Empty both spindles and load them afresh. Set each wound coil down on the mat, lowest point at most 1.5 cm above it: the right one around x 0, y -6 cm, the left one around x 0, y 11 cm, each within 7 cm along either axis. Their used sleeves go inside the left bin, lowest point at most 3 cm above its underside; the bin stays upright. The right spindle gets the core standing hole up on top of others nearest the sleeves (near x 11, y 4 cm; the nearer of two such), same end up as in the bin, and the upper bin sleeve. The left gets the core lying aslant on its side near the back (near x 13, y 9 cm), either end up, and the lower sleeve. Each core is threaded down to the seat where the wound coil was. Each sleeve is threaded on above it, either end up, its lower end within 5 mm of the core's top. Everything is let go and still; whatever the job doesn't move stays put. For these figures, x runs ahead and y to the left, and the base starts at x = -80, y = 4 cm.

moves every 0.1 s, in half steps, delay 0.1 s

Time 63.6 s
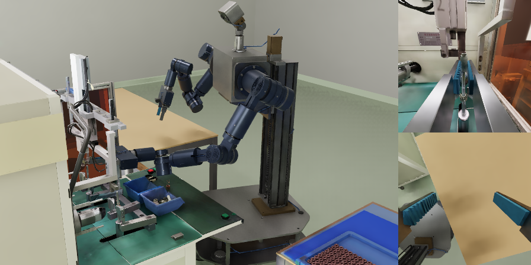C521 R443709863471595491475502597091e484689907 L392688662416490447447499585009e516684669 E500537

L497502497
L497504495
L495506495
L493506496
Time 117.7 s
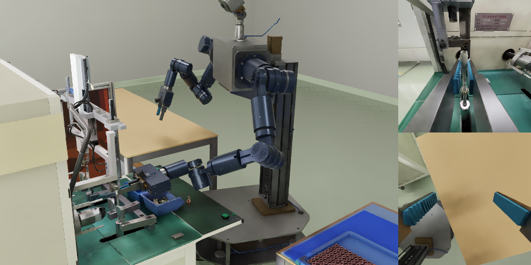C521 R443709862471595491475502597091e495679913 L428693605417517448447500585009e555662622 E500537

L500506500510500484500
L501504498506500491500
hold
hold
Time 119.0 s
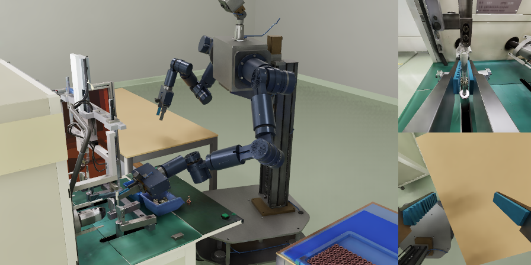C521 R443709862471595491475502597091e495679913 L428699605418527449447499585010e554660620 E500537

L499528502
L500518500
L500510500
hold
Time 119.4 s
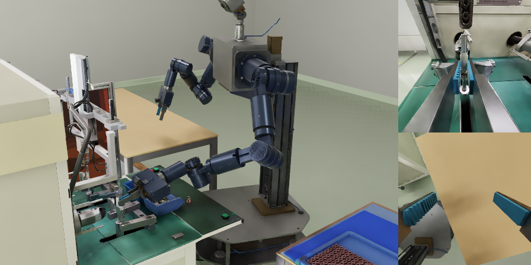C521 R443709862471595491475502597091e495679913 L428704605418527449447499585010e554662622 E500537

hold
hold
hold
L500498500500500500515
L500498500500500500515
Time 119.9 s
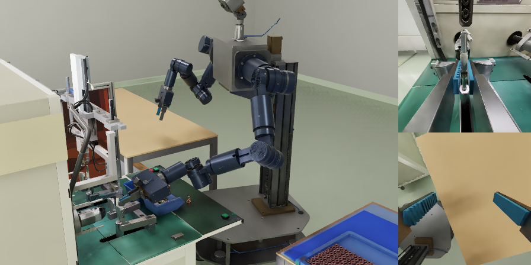C521 R443709862471595491475502597091e495679913 L428704605418527449447499585020e554663622 E500537

hold
hold
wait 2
L503498503
L507498504
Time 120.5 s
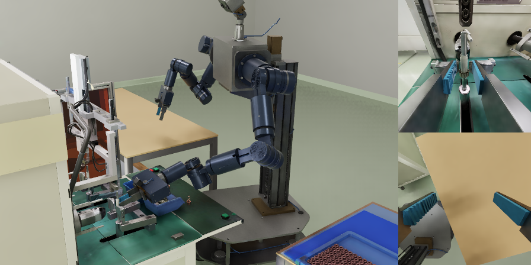C521 R443709862471595491475502597091e495679913 L428704605418527449447499585025e555662622 E500537

L521494514
L535488524
L551480532
L562474539
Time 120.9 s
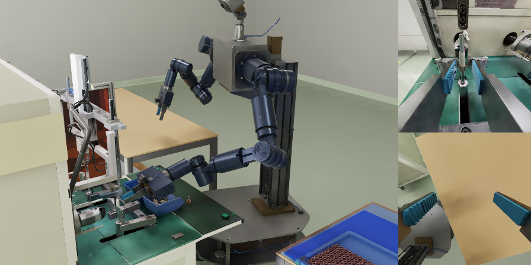C521 R443709862471595491475502597091e495679913 L434702610418527450447499585025e558662621 E500537

L558474540
L555478535
L539484525
L523490514e519508505
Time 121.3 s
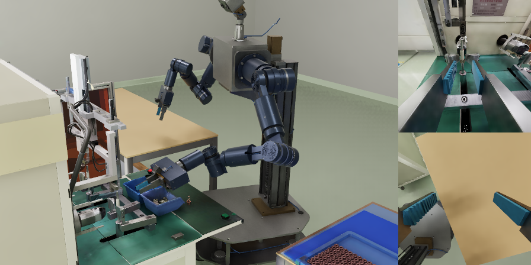C521 R443709862471595491475502597091e495679913 L446696618418527450447499585025e565661619 E500537

L511496507e512510507
hold
hold
hold
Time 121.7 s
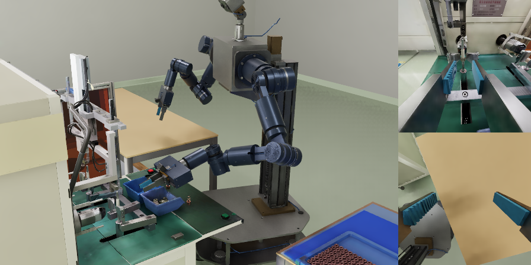C521 R443709862471595491475502597091e495679913 L448696618418527449447499585025e567662619 E500537

hold
hold
hold
hold
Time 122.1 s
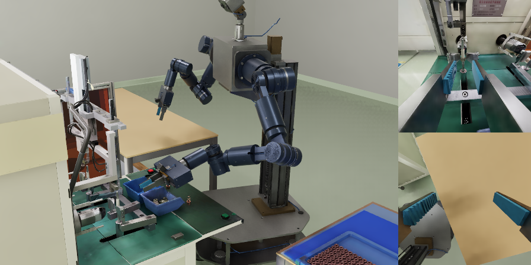C521 R443709862471595491475502597091e495679913 L448696618418527449447499585025e567662619 E500537

hold
hold
hold
hold
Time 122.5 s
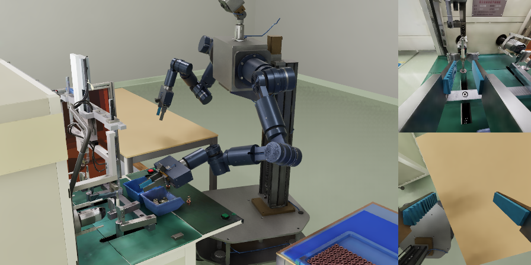C521 R443709862471595491475502597091e495679913 L448696618418527449447499585025e567662619 E500537

hold
hold
hold
hold
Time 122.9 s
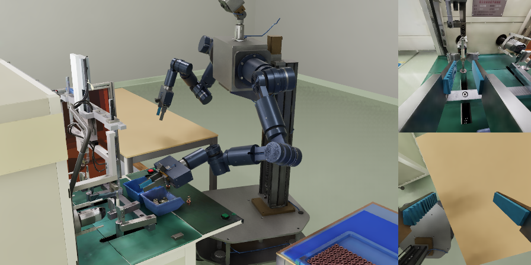C521 R443709862471595491475502597091e495679913 L448696618418527449447499585025e567662619 E500537

done
